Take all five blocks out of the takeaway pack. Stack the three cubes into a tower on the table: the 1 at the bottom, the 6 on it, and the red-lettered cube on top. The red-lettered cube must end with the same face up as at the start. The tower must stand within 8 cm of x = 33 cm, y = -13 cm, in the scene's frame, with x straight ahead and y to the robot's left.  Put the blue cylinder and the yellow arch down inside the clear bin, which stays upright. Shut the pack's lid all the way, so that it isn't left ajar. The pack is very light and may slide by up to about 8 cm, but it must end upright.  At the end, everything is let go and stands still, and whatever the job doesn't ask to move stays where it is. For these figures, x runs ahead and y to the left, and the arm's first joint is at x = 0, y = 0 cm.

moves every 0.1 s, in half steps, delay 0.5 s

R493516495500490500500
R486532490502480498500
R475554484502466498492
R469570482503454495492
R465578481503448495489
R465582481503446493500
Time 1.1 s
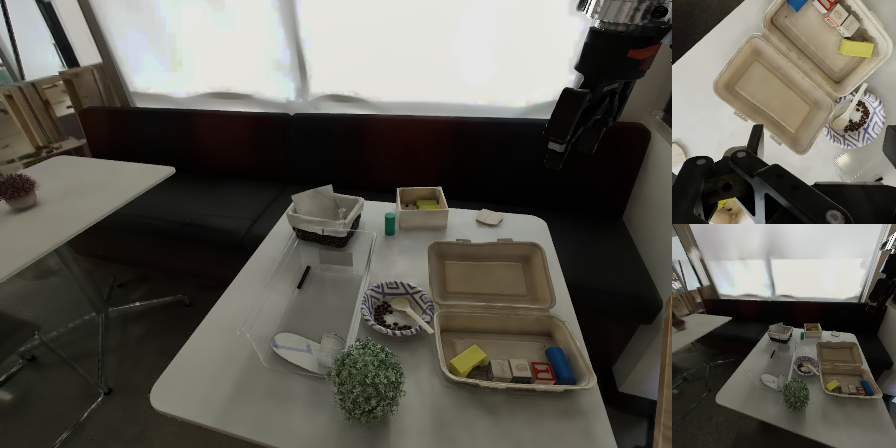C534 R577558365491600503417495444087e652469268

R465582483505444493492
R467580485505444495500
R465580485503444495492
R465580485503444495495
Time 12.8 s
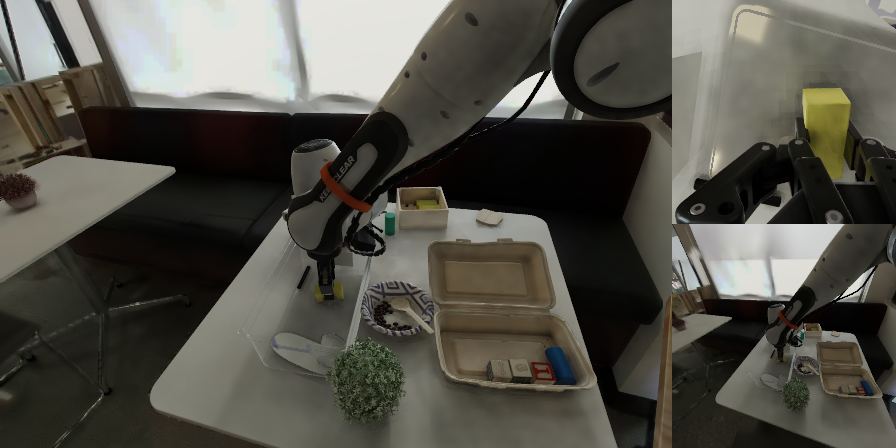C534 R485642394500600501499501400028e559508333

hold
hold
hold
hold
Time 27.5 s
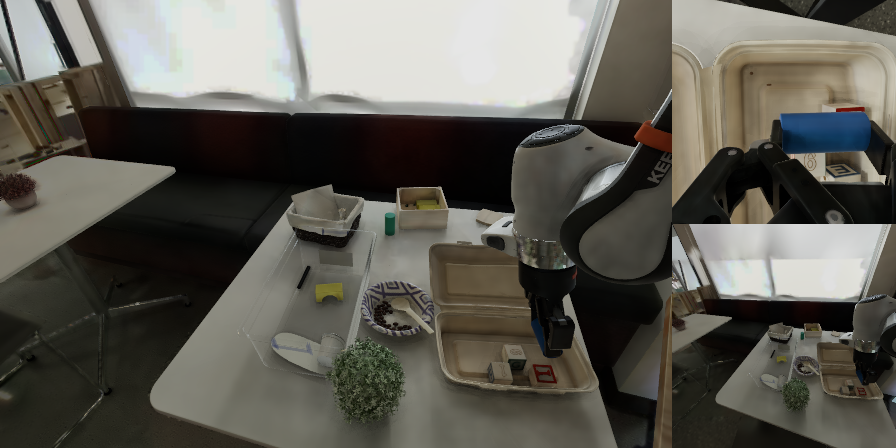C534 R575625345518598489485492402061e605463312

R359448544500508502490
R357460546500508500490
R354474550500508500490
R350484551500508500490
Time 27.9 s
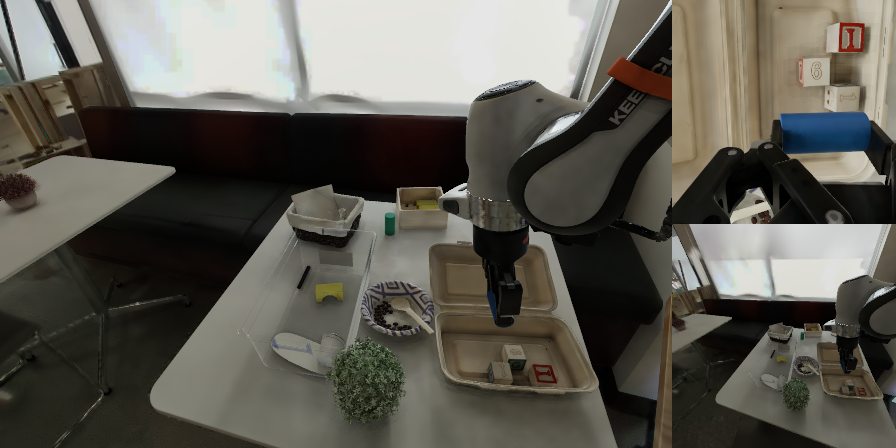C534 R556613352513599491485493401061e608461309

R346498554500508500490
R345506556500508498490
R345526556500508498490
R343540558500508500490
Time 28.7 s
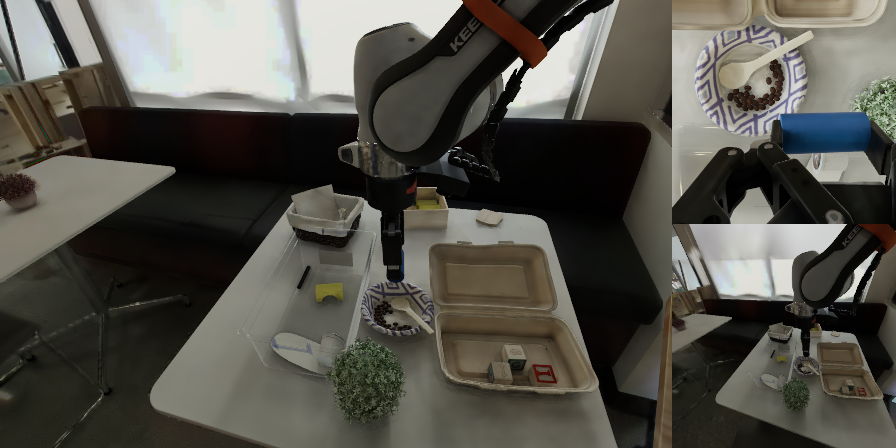C534 R514599364504600491483492402061e592468313

R423646540500510502490
R440646533501508504490
R459628524501508504490
R468612519503506506490
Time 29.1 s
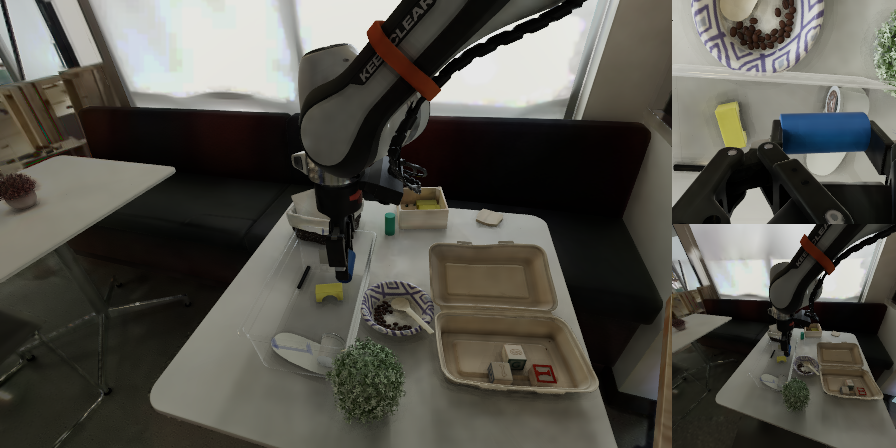C534 R494605371502600492483492402061e577478319

R476590516503504504490
R480578513
R483558511
R483544511
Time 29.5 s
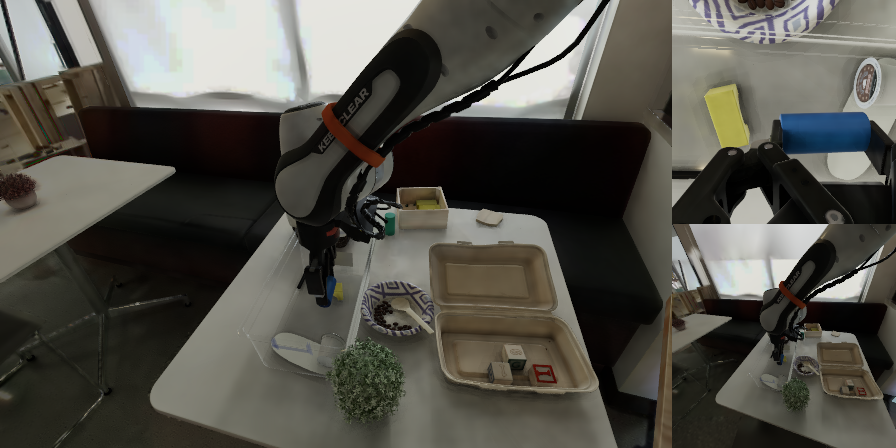C534 R485627374501600491480491402061e565493325

R485530510
R487520510
R489514510
R489512510
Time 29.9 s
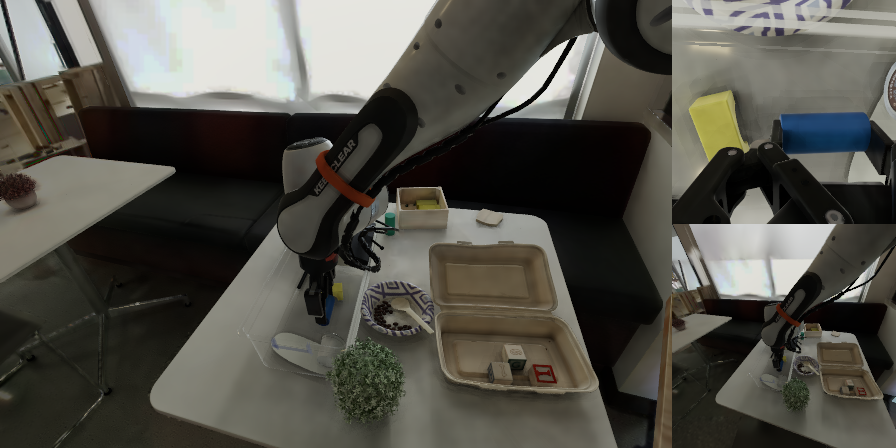C534 R484638375500600491479491403061e561500328

R491514507
R491514507
R493514505
R495510505
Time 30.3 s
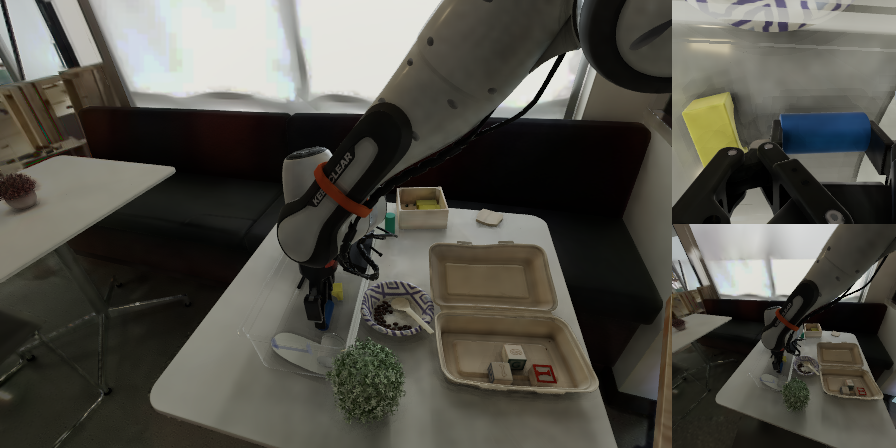C534 R483641375500600491479491403061e560503329

R496506503
hold
hold
hold
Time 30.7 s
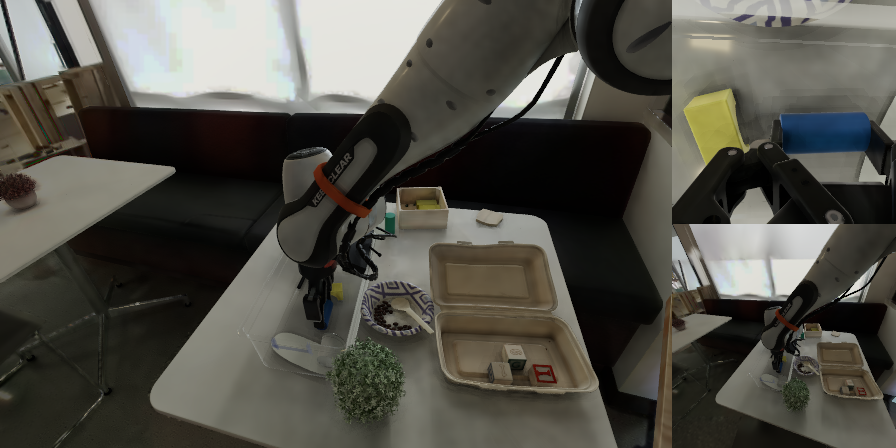C534 R482641376499600491479492403061e560504329

hold
hold
hold
hold
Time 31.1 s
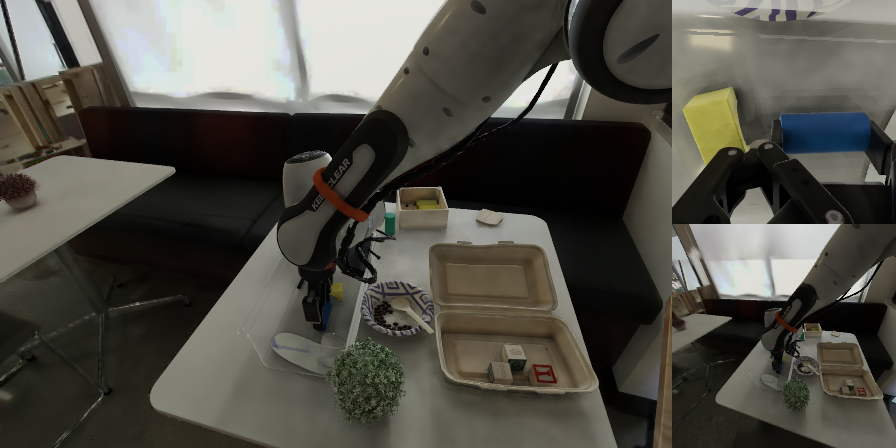C534 R482643377499600492479492403061e559505330

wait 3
R502498498500502500516
R502498498500502500516
R502498498500500500516
R502498498500500500511
hold
hold
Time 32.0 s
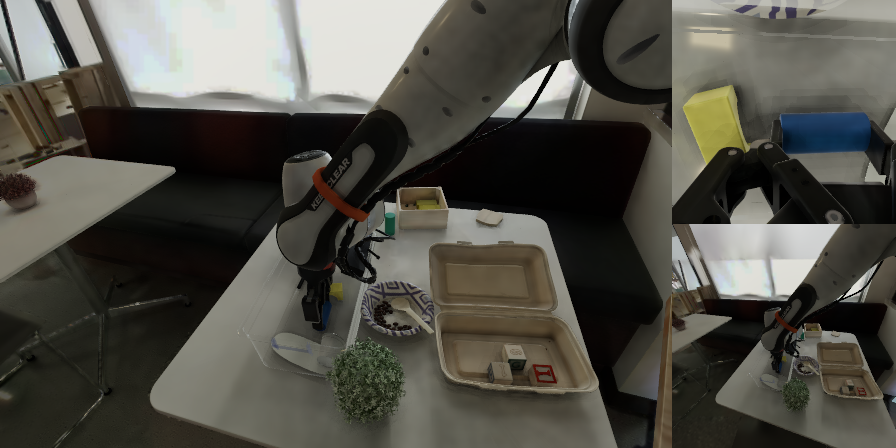C534 R482642377499600492479492403061e559505330

hold
hold
hold
hold
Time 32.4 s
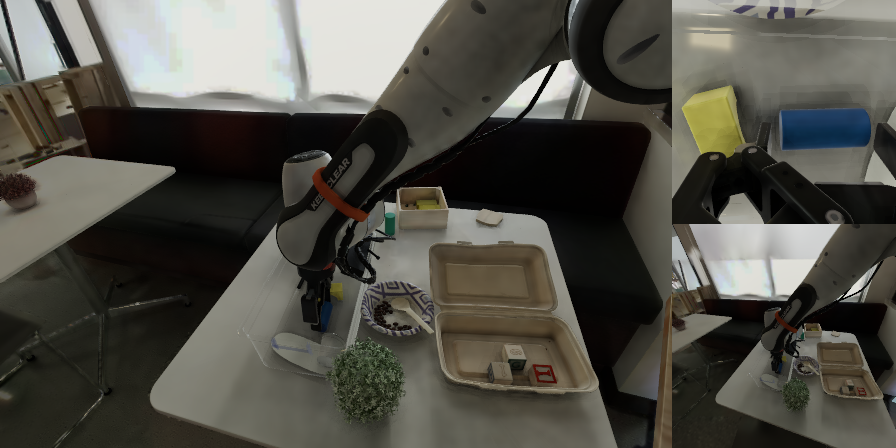C534 R481642377499600492478492403077e559505330

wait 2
R504480499
R506460497
R512420496498498498500
R517388495495498495500
R543364502492496489493
R564352511492494485493
R599364527491492481490
R623382538491490481495
R644410545489488481490
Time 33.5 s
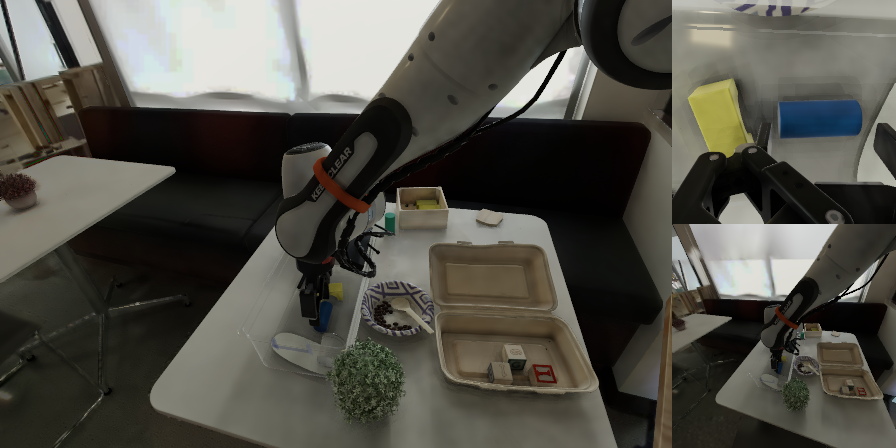C534 R481637376498600492478491403077e561501329

R655430549489486481494
R661452550489486481491
R661464550489484481500
R661474550489484483491
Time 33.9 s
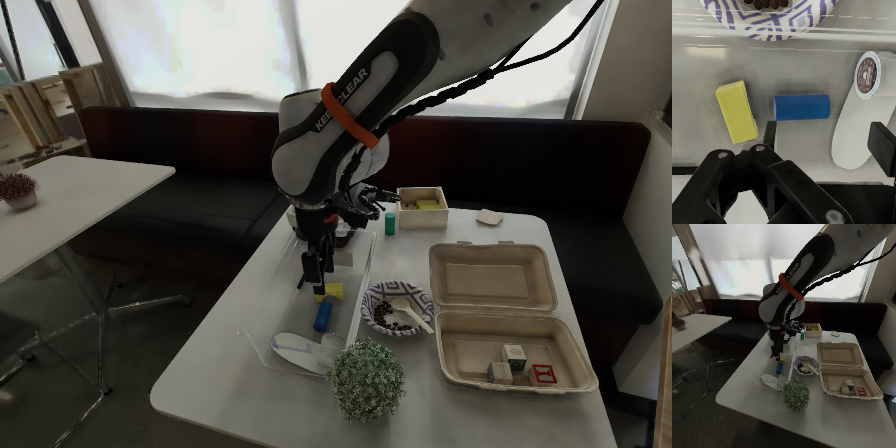C534 R487616378502599487478487403068e569490327

R661480550489484483495
R661488550489484483491
R661492550487486484500
R657498549487486484492
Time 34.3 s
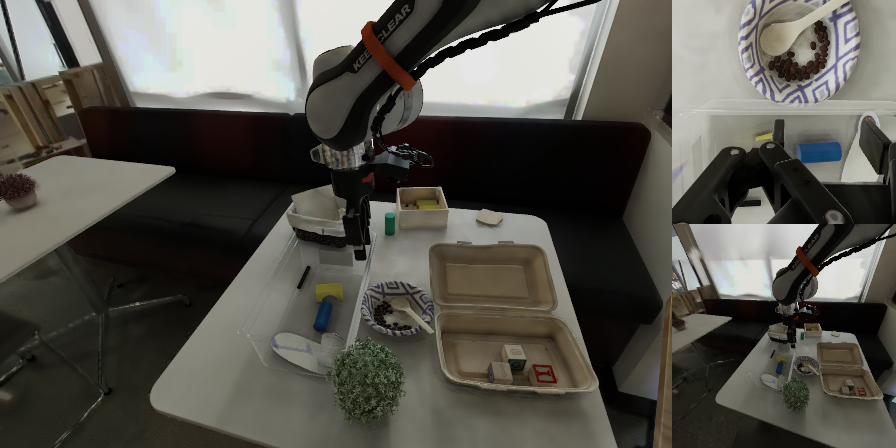C534 R508606385510598481479483404057e578481329

R655502549487486484500
R640506546488486486493
R627508539490486487500
R604508533490486489495
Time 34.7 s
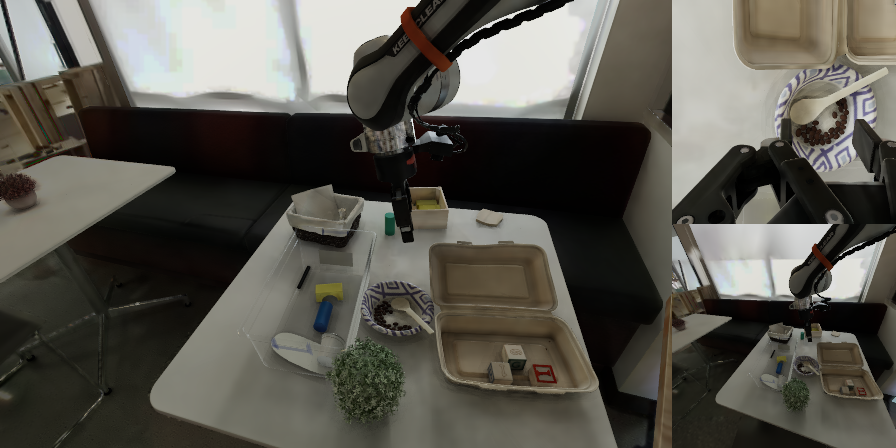C534 R534604394519595475482478404045e585478332

R587510529492488489500
R563520517495490491500
R546530509495490493500
R533532505497490494500
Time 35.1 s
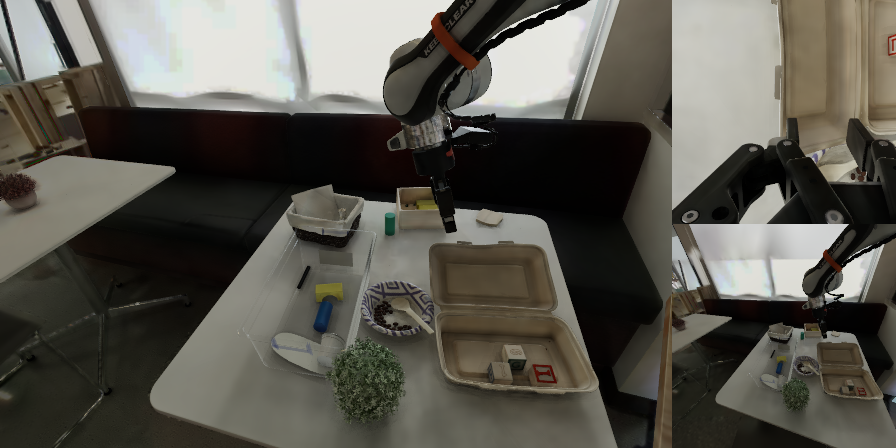C534 R553606400524592471483474405040e589477334

R524532509499490494500
R517524516501490496500
R513514520501492496500
R510508523502492498500
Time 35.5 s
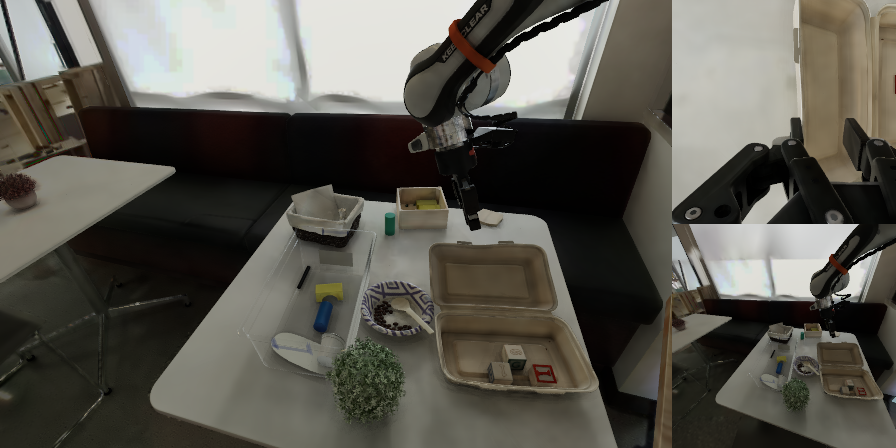C534 R565608401527590467484471406036e591477337

R510506523502492498500
R510506523502492498500
R510506523502492498500
R507506521502492498500
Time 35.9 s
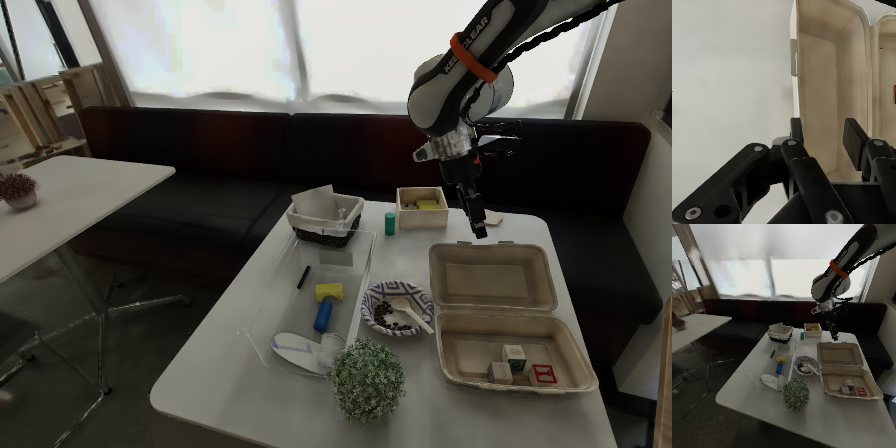C534 R567611400529590466484470406036e591478337

R505504519
R502502514
R499502508
hold
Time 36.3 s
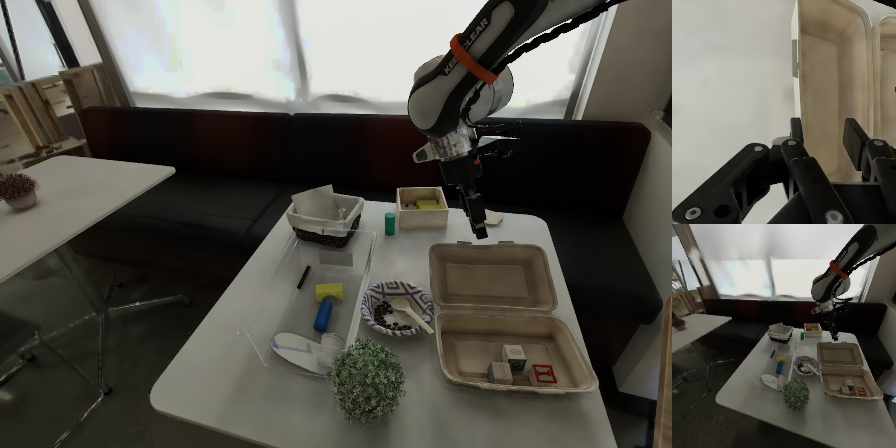C534 R567611400529590467485470406036e591478337

hold
hold
R500496498
R499496496
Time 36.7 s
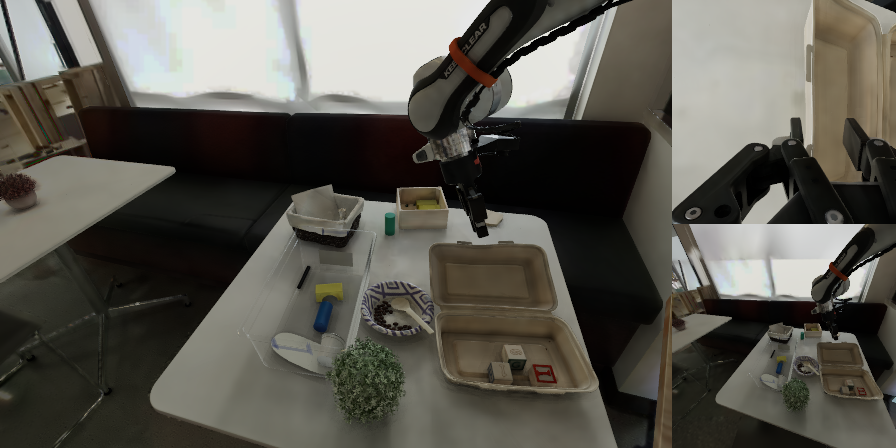C534 R568612402531590468488471405036e590479338

R499496496
R501498496
R501498496
R501498496
R501498496
R502516490
R506534485500498500500
R509552478
R511564478
R511562480
R508552485
R502534490
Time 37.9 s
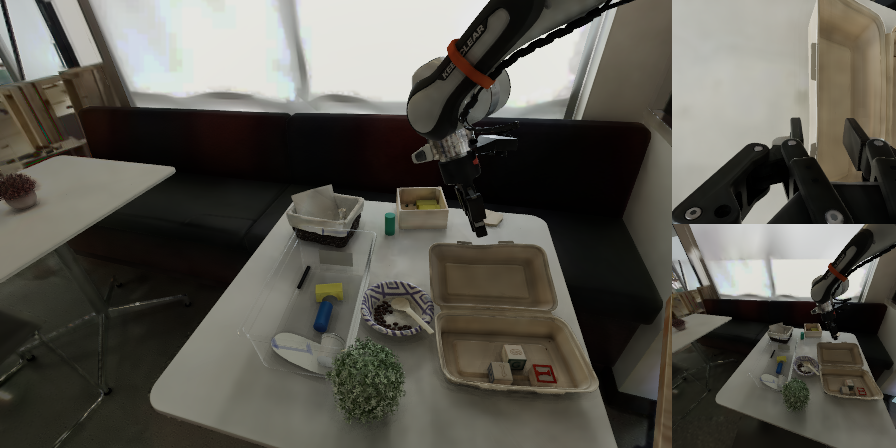C534 R568613403531590468488471405036e590480339

R497520494
R493512497
R493508497
R493508497
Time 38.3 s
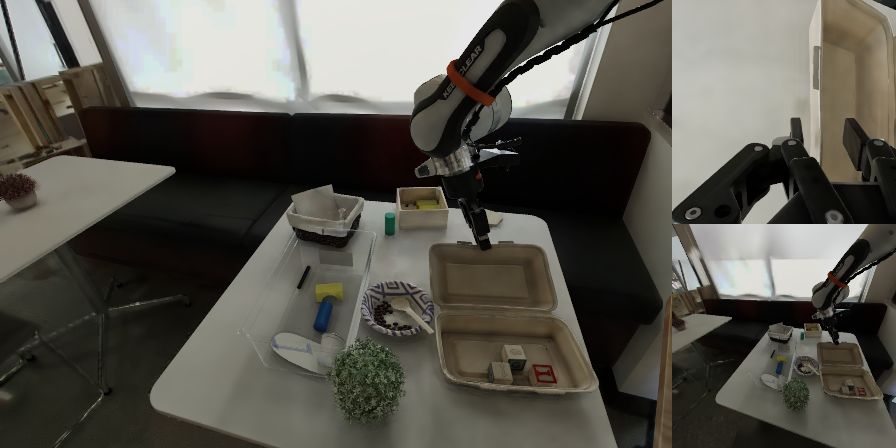C534 R571620400532589468488470405036e588481340

R495506497
R497504496
hold
hold
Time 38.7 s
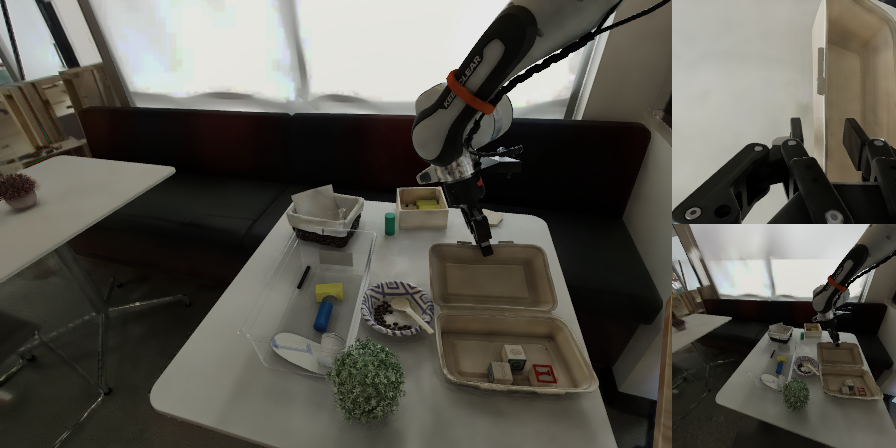C534 R571622399533589468488470405036e588482340

hold
R498496498
R498496498
R498496498
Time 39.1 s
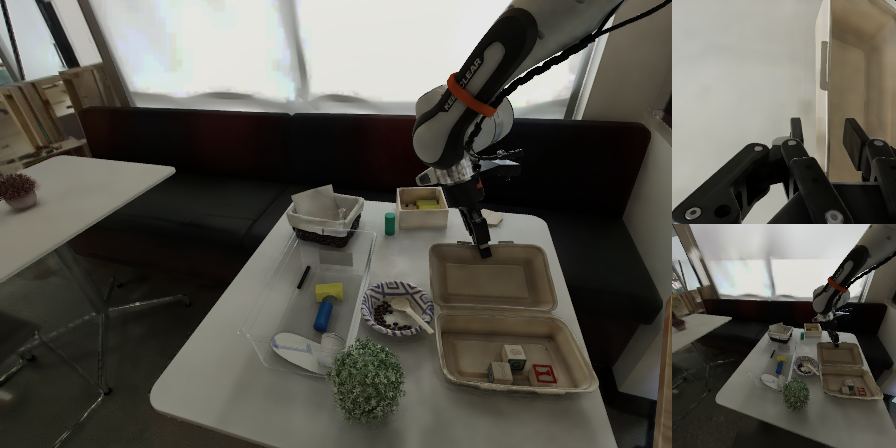C534 R571624399532590469489471405036e588482340

R498496498
R498496498
hold
hold
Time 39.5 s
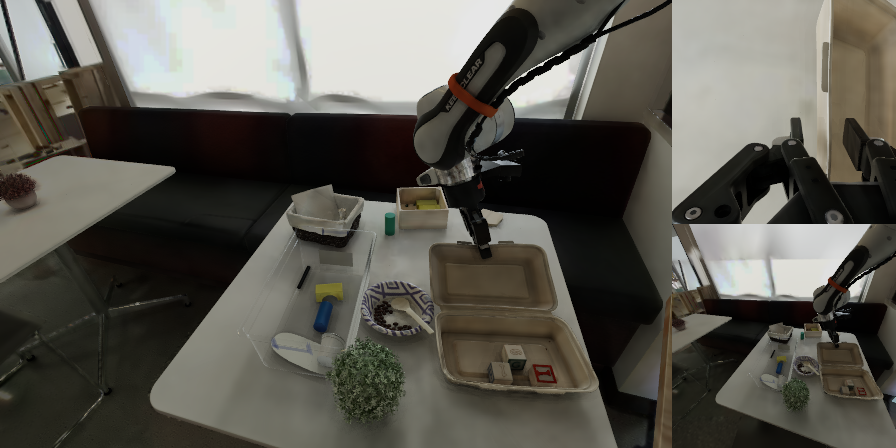C534 R571624399532590469489471405036e588482341

hold
hold
hold
hold
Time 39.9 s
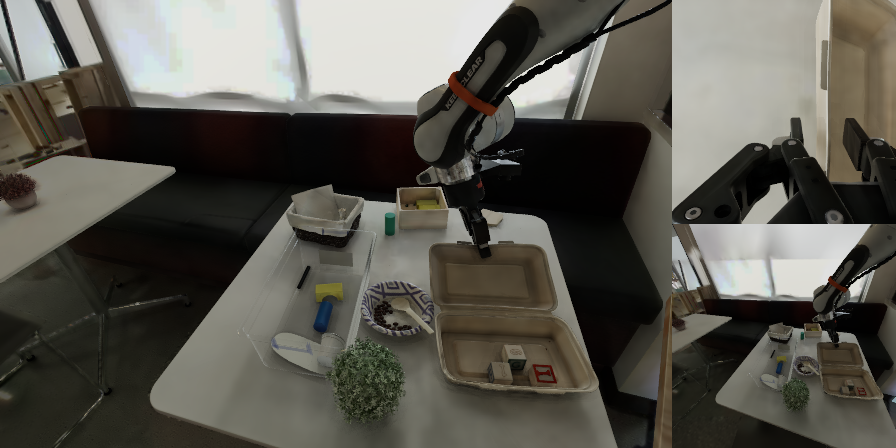C534 R570623399531590469489471405036e588482340

R500500498500498498464
R500500498500498498464
R502500500500498498466
R502500500500498498476
R502500500500498498486
R502500500500498498493
R502500500500500498493
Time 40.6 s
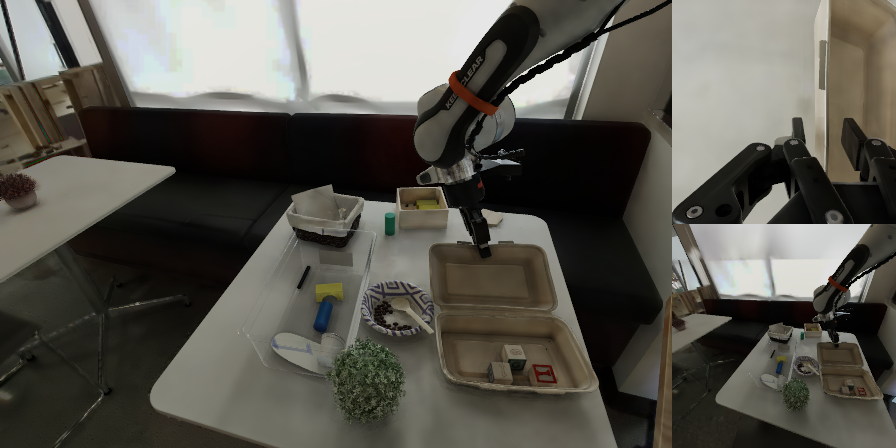C534 R570623399531590469489471405024e588482340

R502500502500500498493
R502500502
R502500502
hold
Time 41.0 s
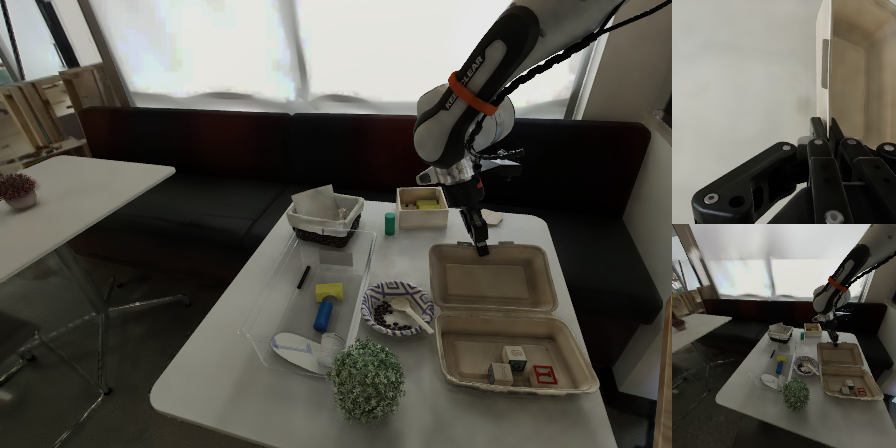C534 R570623399531590469489471405006e588482340

hold
R502488500508500499493
R502476498516500498493
R501460492528500496493
R500448486538502496493
R499442478544502497493
R499442470548504499493
R503446463548504499493
R502450459549504501493
R502454457549504503493
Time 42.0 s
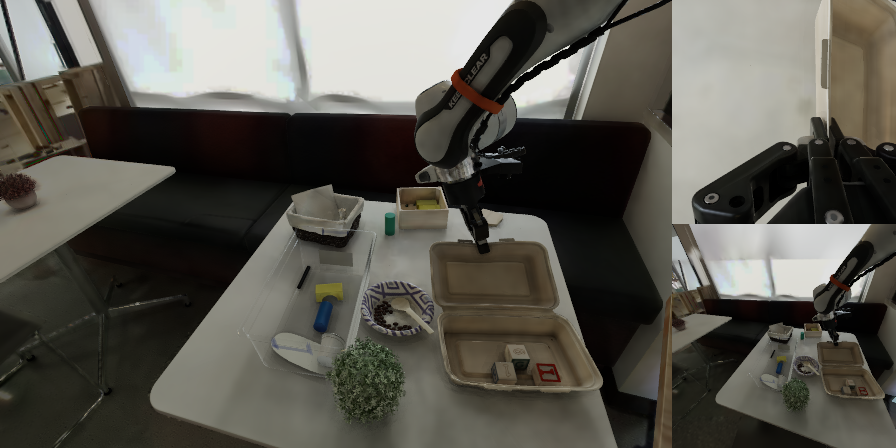C534 R570621399533591474490476403006e589479337

R499456456549504503493
R499460452549504505493
R496462450547504505493
R494464448545504505493
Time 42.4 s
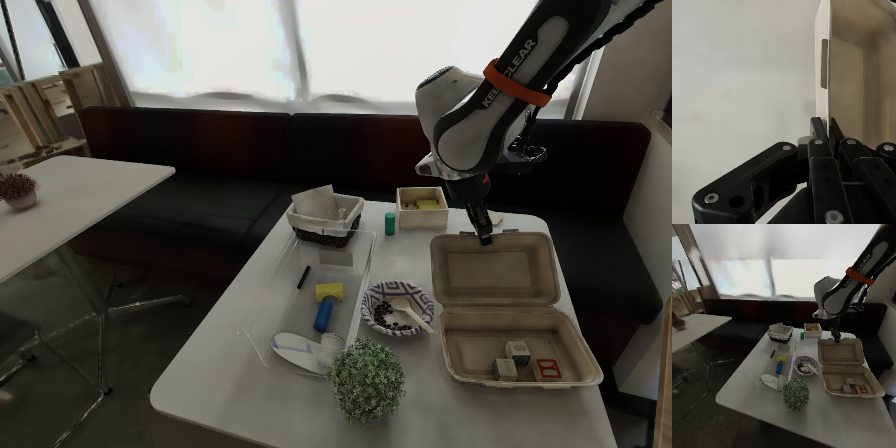C534 R570613396537593495491499400006e594471327

R492466449546504507493
R492470449545504505493
R494472446545504503493
R494474444545504503493
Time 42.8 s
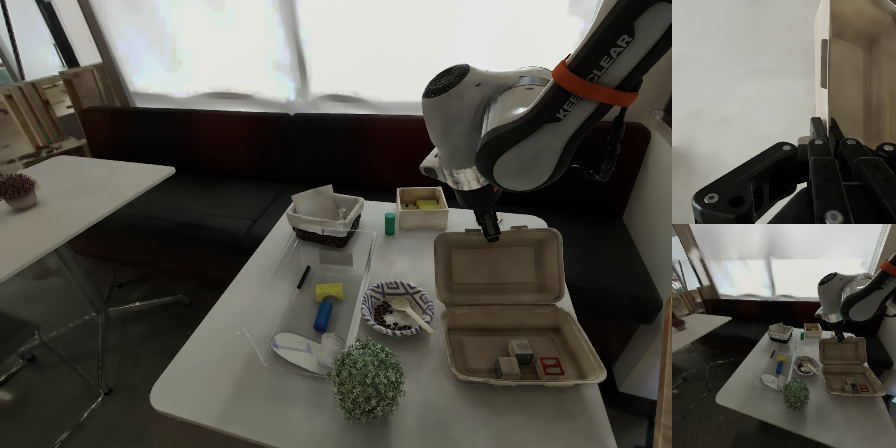C534 R570606390541589521492526404006e601465317

R494476444547502503493
R494480444547502503493
R494484448545502501493
R496488460533502503493
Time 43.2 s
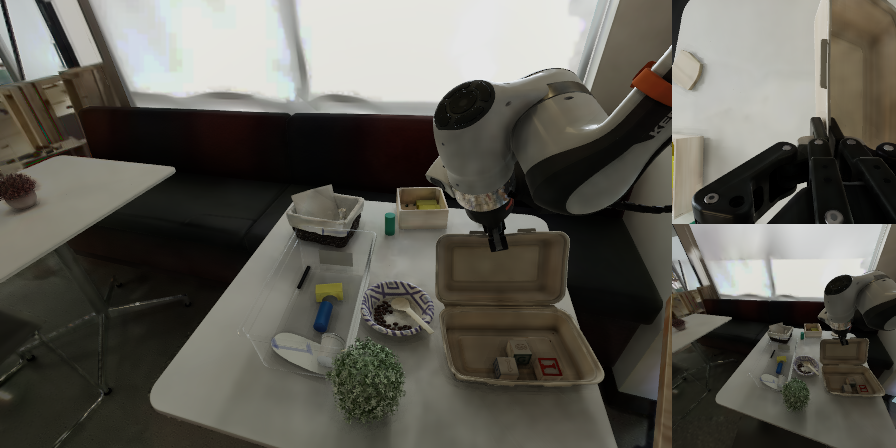C534 R569602383541582541493547412006e607462311

R495492468529502504493
R496496474525502502493
R496498476523502503493
R496502476520500501493
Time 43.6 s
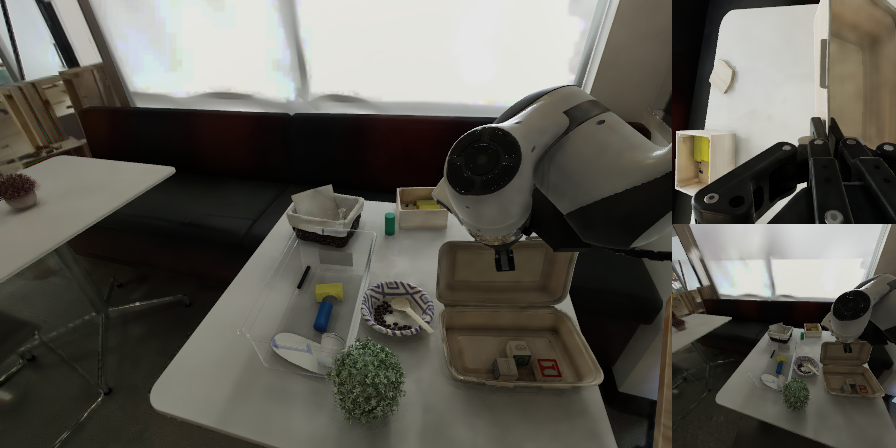C534 R568600376542571556494564424006e608461307

R495506483516500502493
R495508483516500502493
R495510483518500501493
R495510483516500502493
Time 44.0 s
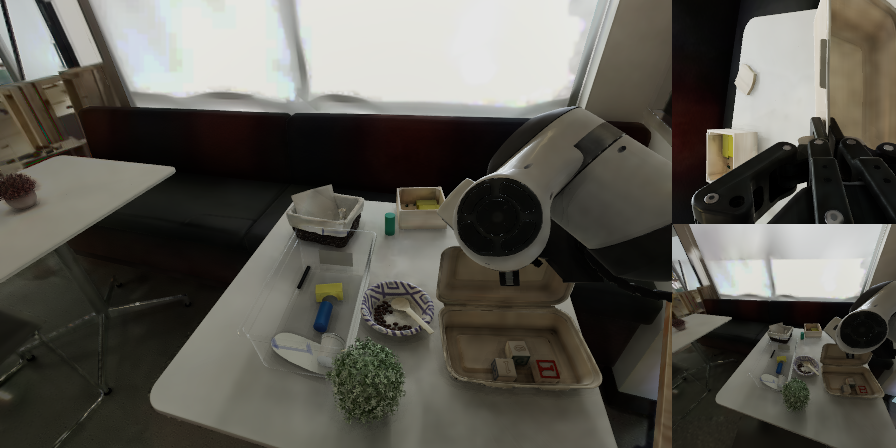C534 R568598371542562566494574434006e607461305

R496510486512500502493
R497510492508500501493
R497508496
R496508499
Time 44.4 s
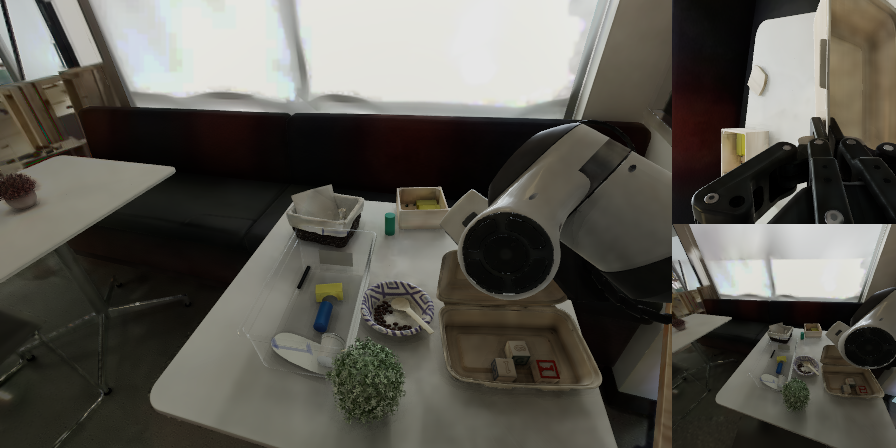C534 R568597368543557571494580440006e604461304

R496508499
R496508499
R496506499
R496504499
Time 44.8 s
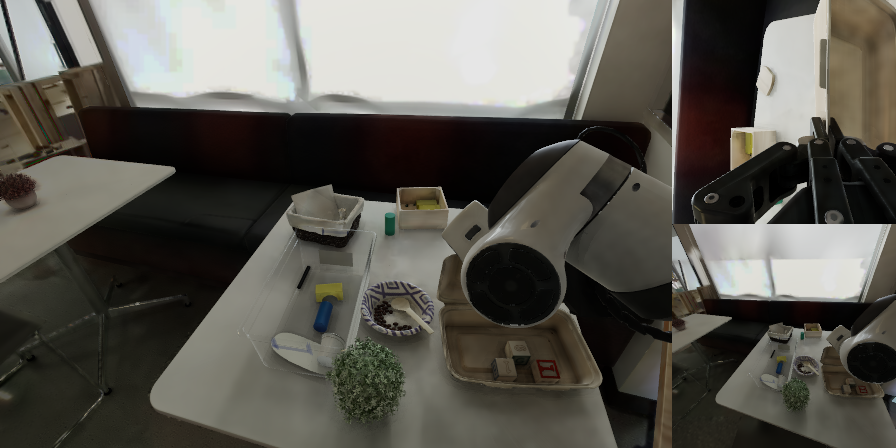C534 R568597367543553573495583444006e602462303

R496500501
R496500501
hold
hold
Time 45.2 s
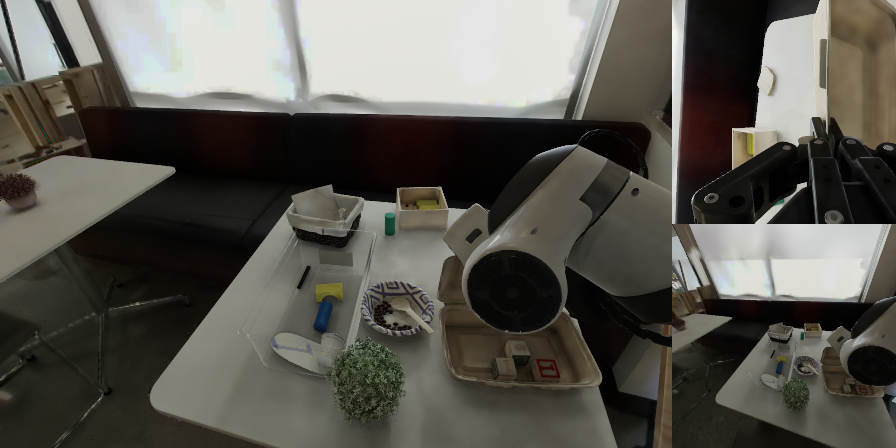C534 R568598366543552574494583445006e601462303

hold
hold
hold
R500500500500502500523
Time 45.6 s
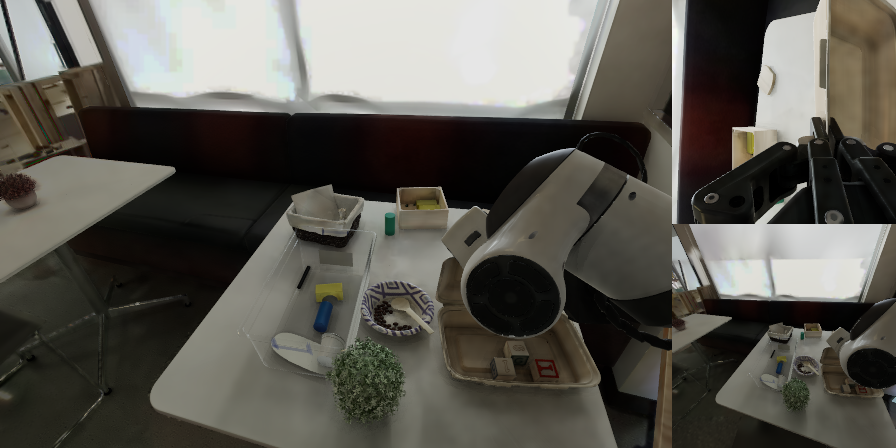C534 R567598366542552574494583445006e600463304

R500500500500502500523
R502500500500502500523
R502500500498500500514
R504500497498500500505
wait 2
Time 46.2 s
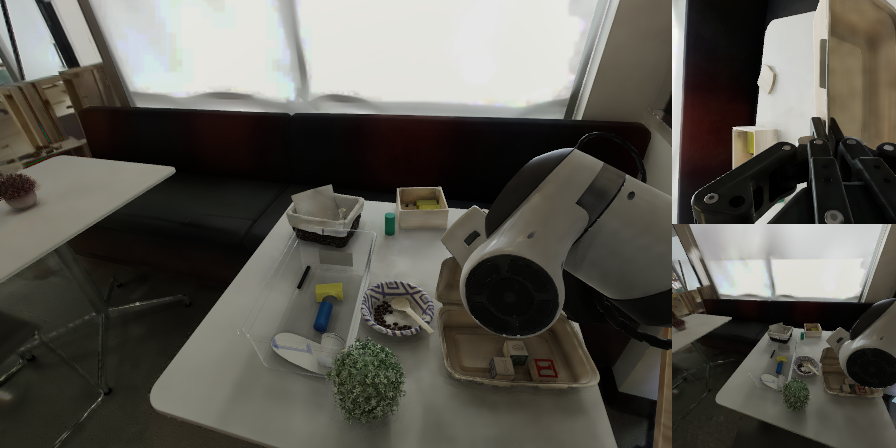C534 R567598366542552574494583445011e600463304

hold
hold
hold
hold
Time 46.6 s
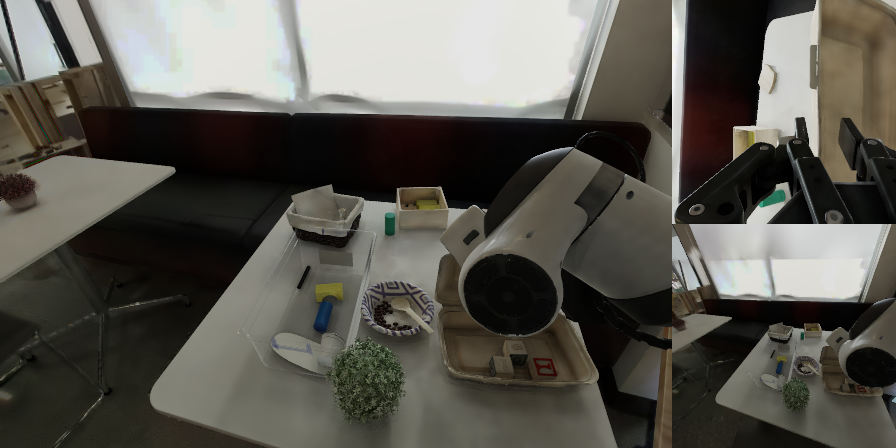C534 R567598367542552574494584445030e600463303

hold
R494490485
R485480470
R474472449494506513500
R466466438491510524500
R466478436488520540500
R470496438486530555500
R479516444485540563506
R490530449488546565506
R496538458487552563507
